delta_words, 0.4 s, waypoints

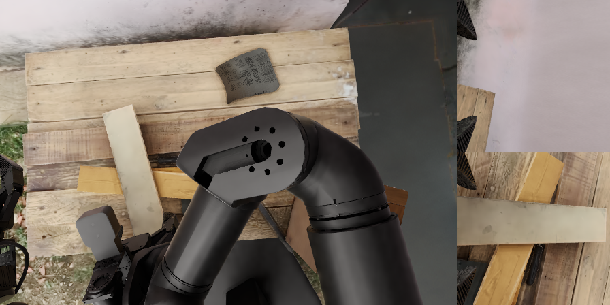R -186 656 -92, -11 92 38, 95 -1 30, 95. L -509 591 41, -33 24 91, 94 -2 34, 95. Camera 758, 0 100 8, 100 0 0

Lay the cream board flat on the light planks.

R left 9 down 2 near 7 tipaway 1 cw 1
